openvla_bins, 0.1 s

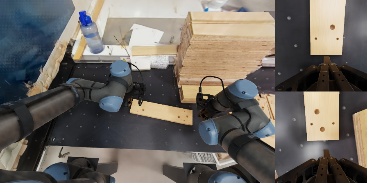R 350 133 699, -6 47 88, 24 -85 47, 0. L -43 63 746, 9 50 86, -18 86 -48, 0. Camera 742, -1 -49 -87

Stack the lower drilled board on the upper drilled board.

127 129 128 128 128 127 0 127 128 128 128 128 129 0
